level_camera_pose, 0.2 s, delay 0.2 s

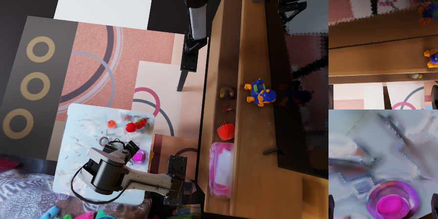R -210 1008 -82, -10 99 4, 67 4 74, 97. L 408 499 433, 45 89 -9, -14 -3 -99, 98. Camera 1091, 0 99 17, 100 0 0
R447752229490599504567504574097 L602625358545589491486497401098

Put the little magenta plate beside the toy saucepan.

R456752225491600504551501586098
